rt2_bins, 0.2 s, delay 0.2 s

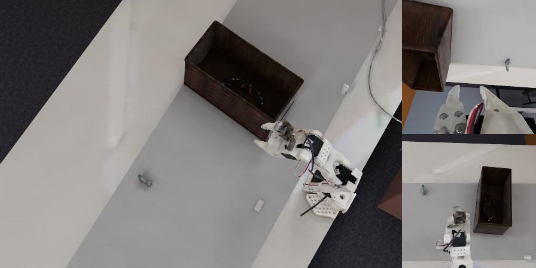R 188 13 216, 65 5 -75, -11 99 -3, 29. Camera 107 391 1437, 15 -24 -96, -85 -53 0

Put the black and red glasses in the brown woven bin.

0 128 128 127 128 129 128 190
